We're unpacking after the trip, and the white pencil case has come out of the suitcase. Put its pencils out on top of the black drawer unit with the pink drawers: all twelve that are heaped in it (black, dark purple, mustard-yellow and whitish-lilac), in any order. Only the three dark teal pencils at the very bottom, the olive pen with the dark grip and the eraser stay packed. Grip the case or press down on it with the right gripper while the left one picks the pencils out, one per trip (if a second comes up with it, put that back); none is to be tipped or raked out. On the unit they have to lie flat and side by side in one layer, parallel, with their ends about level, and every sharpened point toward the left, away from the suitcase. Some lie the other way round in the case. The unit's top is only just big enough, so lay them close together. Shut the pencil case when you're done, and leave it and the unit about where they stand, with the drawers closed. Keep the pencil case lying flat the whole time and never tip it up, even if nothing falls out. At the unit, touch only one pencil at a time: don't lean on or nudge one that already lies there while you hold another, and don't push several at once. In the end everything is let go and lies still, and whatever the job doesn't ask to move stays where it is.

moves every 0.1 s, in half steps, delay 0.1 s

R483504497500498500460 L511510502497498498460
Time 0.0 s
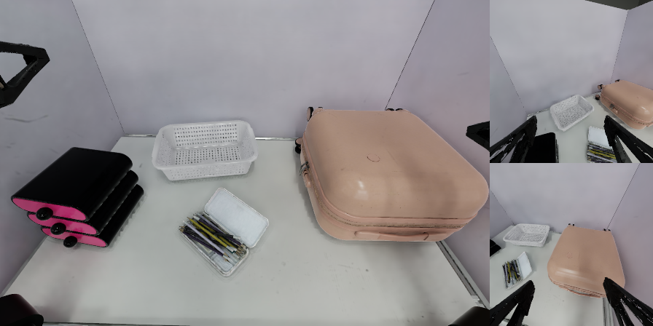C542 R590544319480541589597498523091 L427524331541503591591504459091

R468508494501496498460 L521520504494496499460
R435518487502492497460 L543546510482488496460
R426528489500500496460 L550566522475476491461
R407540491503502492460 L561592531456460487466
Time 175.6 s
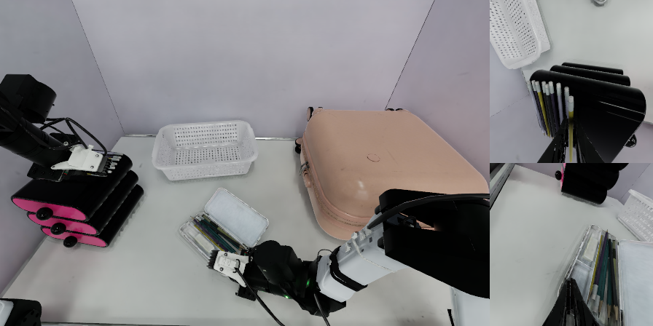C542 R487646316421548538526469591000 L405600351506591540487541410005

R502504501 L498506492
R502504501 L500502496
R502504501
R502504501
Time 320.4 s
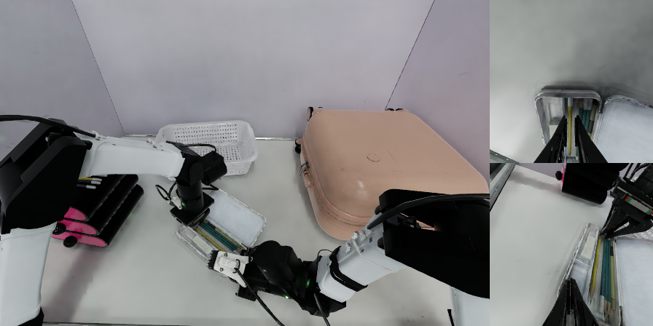C542 R487646315421548538525469592000 L467647346497600501562501578009

R502504501 L500496500
R502504501
R502504501
R502504501
R502504501
R502504501
R502504501
R502504501
R502504501
R502504501 L500502500
R502504501 L500506500
R502504501 L500508500
R502504501 L500512500
R502504501 L499514497
R502504501 L499516497
R502504501 L499518497
R502504501 L499520497
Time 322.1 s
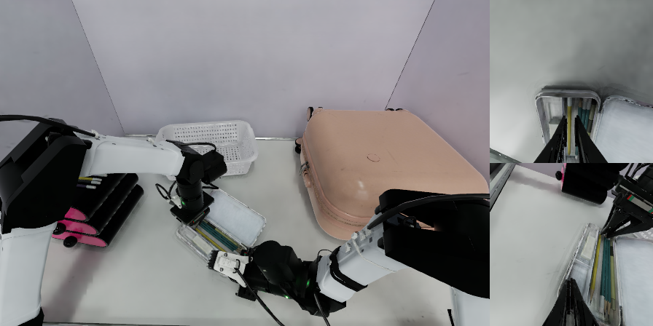C542 R487646315421548538525469592000 L467647346497600500562502578009

R502504501 L499520497
R502504501 L499522497
R502504501 L498522496
R502504501 L498522496
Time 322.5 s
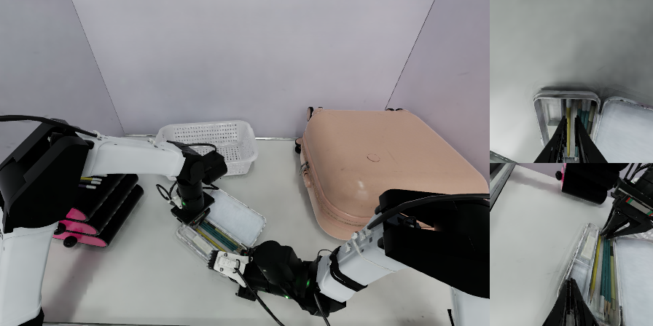C542 R487646315421548538525469592000 L467648346497600501562501578009

R502504501 L496520495
R502504501 L494520494
R502504501 L494518494
R502504501 L495518492
R502504501 L495518492
R502504501 L495518492
R502504501 L494518491
R502504501 L494518491
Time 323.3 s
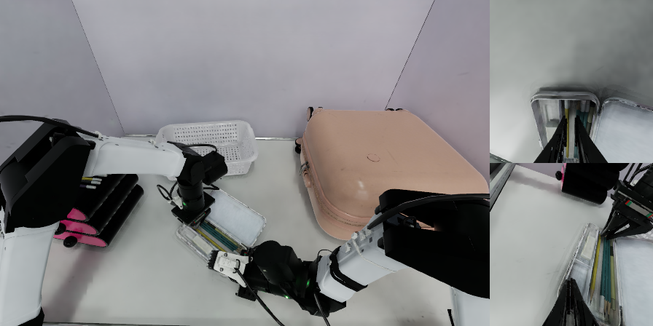C542 R487646315421548538525469592000 L467649346497600500562501578009

R502504501 L494516494
R502504501 L498510496
R502504501 L499510497
R502504501 L498510496
R502504501 L498510496
R502504501 L498510496
R502504501 L498510496
R502504501 L498510496
R502504501 L498508496
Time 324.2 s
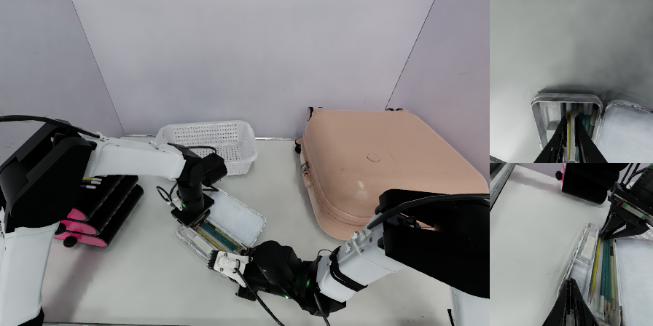C542 R487646315421548538525469592000 L467650346497600500562502578009

R502504501 L499508497
R502504501 L500504500
R502504501
R502504501
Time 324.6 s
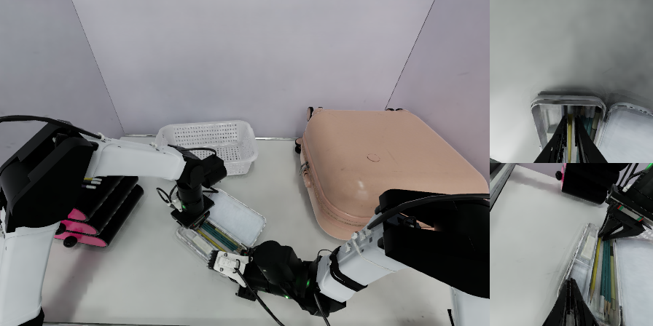C542 R487646315421548538525469592000 L467651346497600500562502578009

R502504501
R502504501 L500500500500502500491
R502504501 L498500499499502502491
R502504501
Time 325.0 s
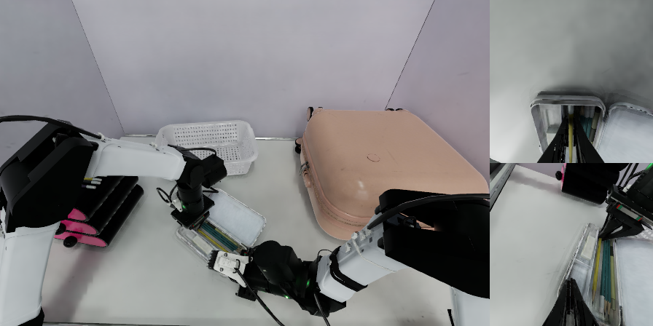C542 R487646315421548538525469592000 L467651346497600500562502578005

R502504501
R502504501
R502504501
R502504501
R502504501 L502498497
R502504501 L505496496
R502504501 L513474501504500498496
R502504501 L519450507506500494496
R502504501 L517430506506500494496
R502504501 L515412507506500494496
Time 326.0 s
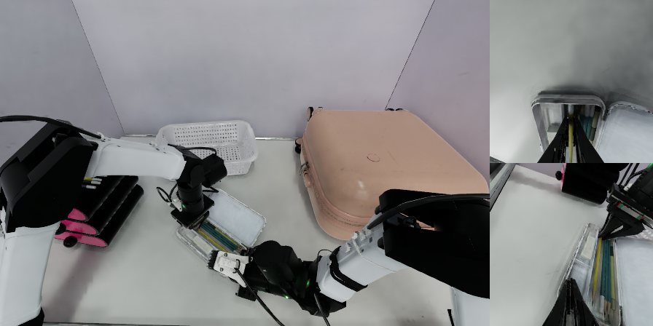C542 R487646315421548538525469592000 L467649346497600500563502578005

R502504501 L509396501506500494496
R502504501 L503380495506500494496
R502504501 L503378492508500495496
R502504501 L503384492508500495496
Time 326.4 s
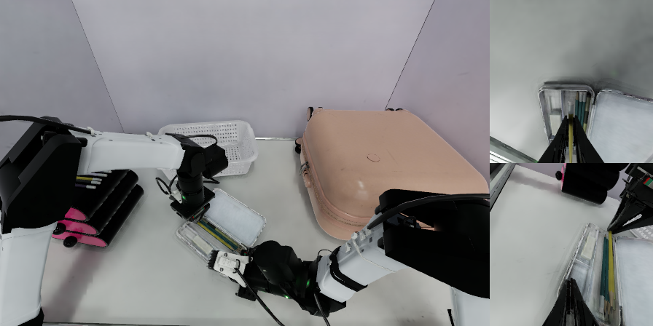C542 R487646315421548538525469592000 L468637347497600501563501578005

R502504501 L503414492506500494496
R502504501 L500440493
R502504501 L498476492503500499496
R502504501 L501498491500500500496
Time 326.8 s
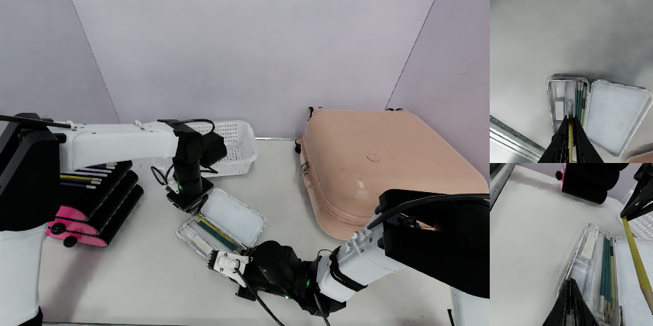C542 R487646315421548538525469592000 L467633346496600500563502578005

R502504501 L501498494
R502504501 L501498494
R502504501 L501496491
R502504501 L504494493
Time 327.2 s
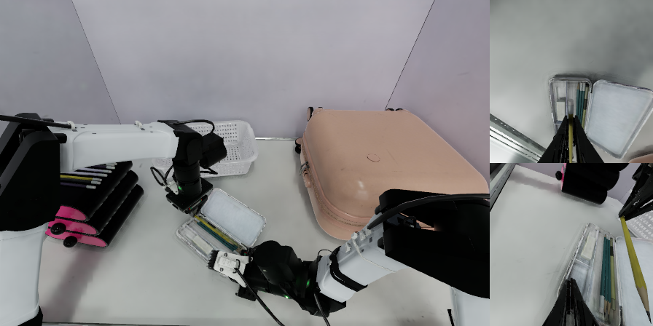C542 R487646315421548538525469592000 L467634346496600499562503578005

R502504501 L503494495
R502504501 L503494495
R502504501 L503494495
R502504501 L504494493
R502504501 L504494493
R502504501 L504494493
R502504501 L503494495
R502504501 L503494495
R502504501 L503494495
R502494501 L502484497
R502484501 L500474500504500498496
R502480501 L492450505505500496496
R502476501 L486428510506500494497
R499476502 L475400513508500491496
R496476502 L468376518510498488496
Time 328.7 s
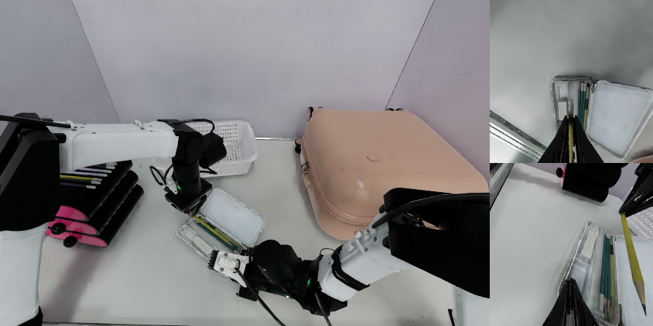C542 R488646315422550538524469592000 L465630346496600499563504578005

R495474504 L458364514512502489496
R494474506 L456362506512506489496
R492474505501502506500 L453370496514534492496
R492474505502502508500 L447378490516560493496
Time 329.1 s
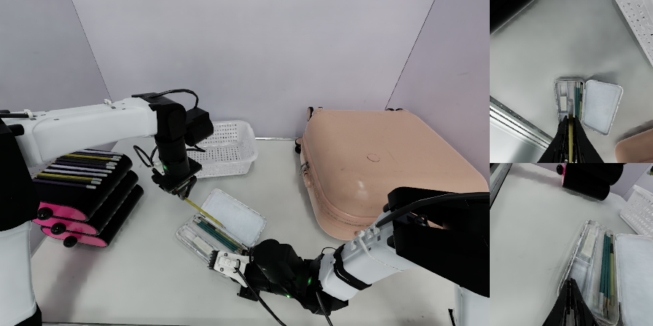C542 R488646315423551537524469592000 L460616349500600503565498576005

R491474506502502508500 L442382487522590499496
R491474506502502508500 L438380490526608500497
R491474506502502508500 L436384488532626506496
R491474506502502508500 L430390487536636511497
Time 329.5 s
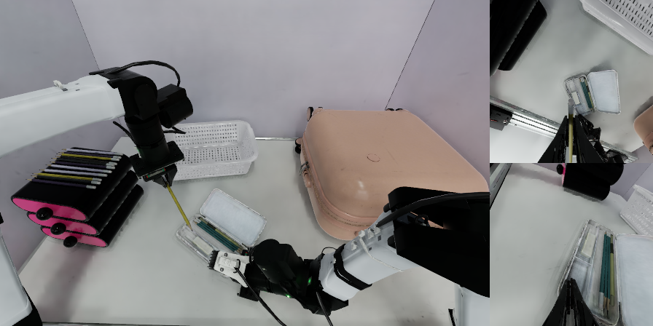C542 R488646315423551537524469592000 L451600346505599511594492534005

R491474506502502508500 L423402483539646520497
R491474506502502508500 L416416476540652527496
R491474506502502508500 L409436469540654534497
R491476506502502508500 L405446467541656540497
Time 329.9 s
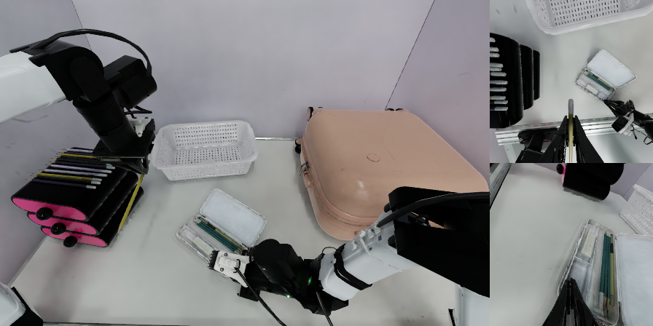C542 R488646315423552537524469592000 L441590343508597521597497474005

R490476505502502508500 L404460468541652544497
R490478505502502508500 L407466472544652547497
R490478505502502508500 L407476479543644548497
R490478505502502508500 L407480486543640548497
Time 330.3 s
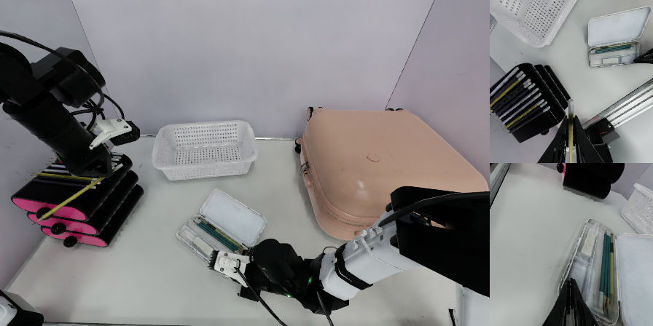C542 R488646315423552537524469592000 L426587336508595529558519421005

R490478505502500508500 L414498505541630544497
R490478505502500508500 L422516519539622543497
R490478505504500509500 L445534534530594531497
R490478505504502509500 L470540545523568519497
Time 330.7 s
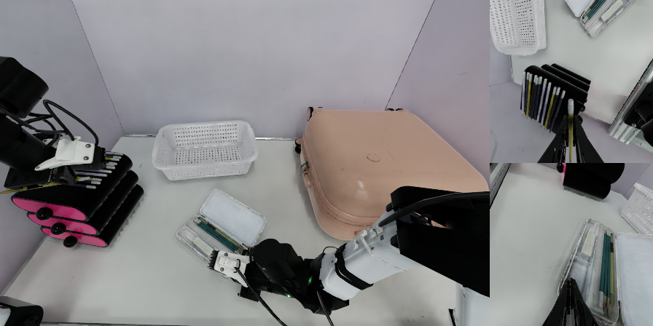C542 R488646315423553537524470592000 L409591334506594535507535406005

R490478505504502509500 L491530551521544508496
R490478505504502509500 L499524551519528500497
R490478505504500509500 L500514545517516496497
R488478504504500509500 L502508539515510495497
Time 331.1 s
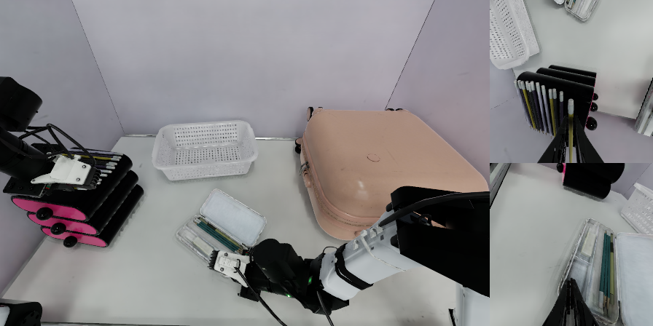C542 R488646315423553537524470592000 L406598338507593536489537408005

R488478504502500508500 L504498531513506494497
R490478505502500508500 L507494526513504494497
R490478505502500508500 L503494514508502498497
R490478505504502509500 L500500504502500501497
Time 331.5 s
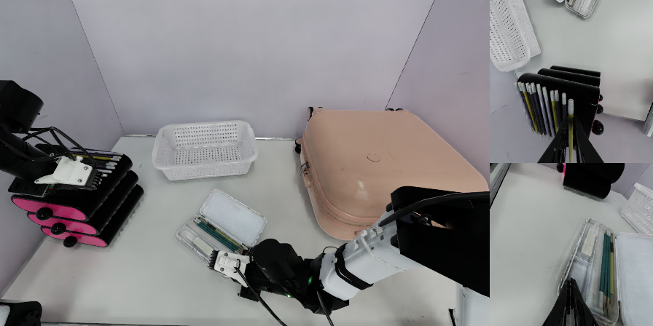C542 R488646315423553537524470592000 L406598339508592537487538409005

R490478505504502509500
R490478505504502509500
R490478505502500508500 L501498503
R488478504502500508500 L501496503
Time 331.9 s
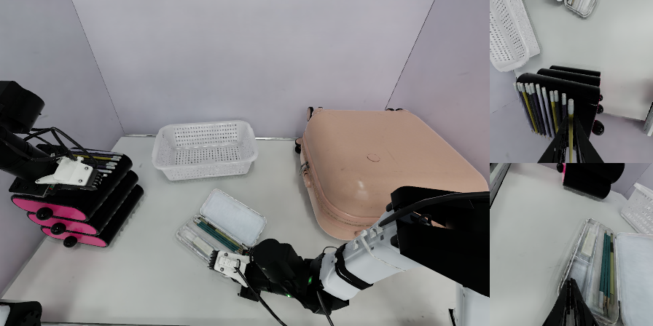C542 R488646315423553537524470592000 L406599339508593537487537408005

R488478504502500508500 L501496503
R490478505502500508500 L502496504
R490478505502500508500 L502496504
R490478505502500508500 L501496503
R490478505502502508500 L502496504
R490478505504502509500 L502496504
R490478505504502509500 L502496504
R490478505502500508500 L502496504
R489478503502500508500 L502496504
R488482504502500508500 L501502513508500495497
R490486505504500509500 L501508524511500493497
R490480505505500508500 L499514528510500495497
R490472505504500509500 L496514528510500495497
R490472505505500508500 L498508525510502495497
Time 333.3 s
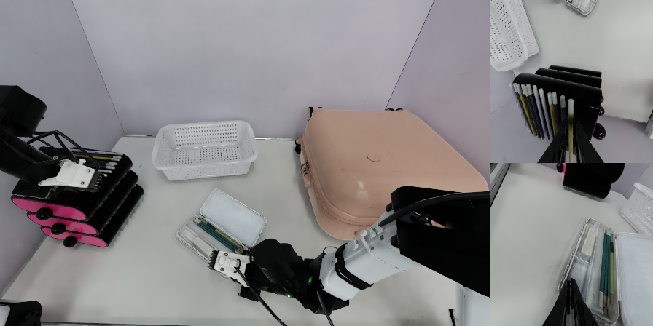C542 R488646315423553537524470592000 L406601340507592538487538409005

R490474505502500508500 L499508521509502494497
R490474505505500508500 L501504517506502494497
R490474505504500509500 L502500515506502494497
R490474505504500509500 L502500508504502498514
